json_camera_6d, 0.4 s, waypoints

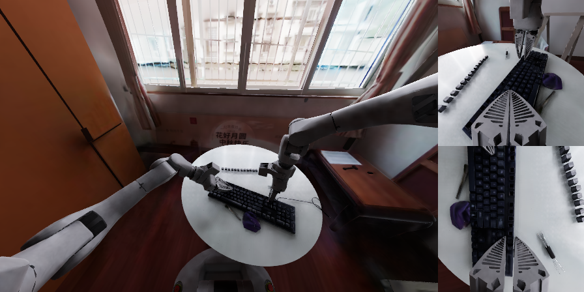R 276 272 652, 0 82 57, 42 -52 75, 21. L 59 239 685, 77 48 43, 9 58 -81, 0. Base. Camera 633, 0 -82 -57
{"right": {"position": [0.276, 0.272, 0.652], "rotation": [-0.909, -0.239, 0.342, 0.417, -0.516, 0.748], "gripper": 0.021}, "left": {"position": [0.059, 0.239, 0.685], "rotation": [0.632, -0.662, -0.401, 0.092, 0.579, -0.810], "gripper": 0.000}, "base": [0.000, 0.000, 0.000]}

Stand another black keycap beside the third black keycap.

{"right": {"position": [0.277, 0.272, 0.655], "rotation": [-0.909, -0.238, 0.344, 0.418, -0.519, 0.746], "gripper": 0.020}, "left": {"position": [0.057, 0.243, 0.687], "rotation": [0.639, -0.663, -0.390, 0.096, 0.571, -0.815], "gripper": 0.000}, "base": [0.000, 0.000, 0.000]}
